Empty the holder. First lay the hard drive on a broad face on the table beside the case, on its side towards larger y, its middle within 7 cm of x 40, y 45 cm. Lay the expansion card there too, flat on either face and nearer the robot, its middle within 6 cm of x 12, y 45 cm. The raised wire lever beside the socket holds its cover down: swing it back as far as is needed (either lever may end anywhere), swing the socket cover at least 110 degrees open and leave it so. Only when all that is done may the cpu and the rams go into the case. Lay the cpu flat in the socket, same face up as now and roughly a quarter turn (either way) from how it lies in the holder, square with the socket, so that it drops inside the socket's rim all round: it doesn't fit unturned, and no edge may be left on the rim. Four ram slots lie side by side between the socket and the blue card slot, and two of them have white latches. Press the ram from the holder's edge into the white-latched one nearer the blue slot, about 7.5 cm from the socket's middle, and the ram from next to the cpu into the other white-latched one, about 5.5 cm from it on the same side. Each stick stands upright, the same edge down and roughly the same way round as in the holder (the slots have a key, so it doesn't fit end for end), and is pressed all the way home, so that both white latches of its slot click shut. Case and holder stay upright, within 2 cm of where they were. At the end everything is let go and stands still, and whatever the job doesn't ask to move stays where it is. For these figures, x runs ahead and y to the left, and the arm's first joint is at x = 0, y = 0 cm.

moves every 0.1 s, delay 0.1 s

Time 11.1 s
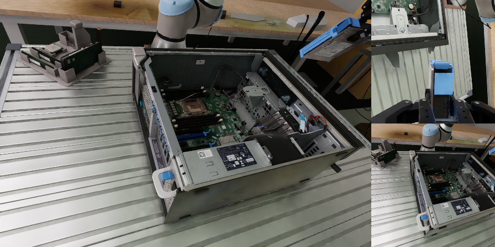C547 R628539389491584553487446583028

R566568508524495502490
R544586507527497503490
R525598506529498504490
R512605505530499505490
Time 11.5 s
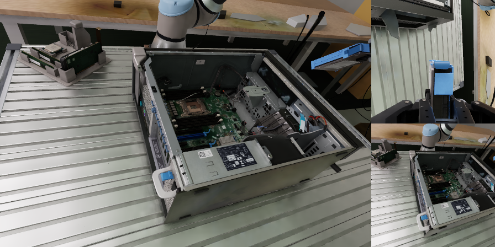C547 R643556391487572568486430570028

R505604504529500505490
R502602503528500505490
R500592502523500504490
R500581500518500503490
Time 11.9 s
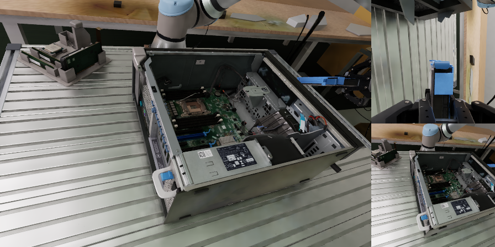C547 R644582392483553583489415552028

R500563499512501502490
R500548499508501501490
R500531500504501500490
R501518500
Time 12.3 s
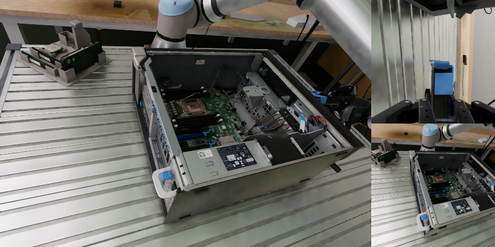C547 R644597392483544588491410543028

R500509500
R500504500
hold
hold
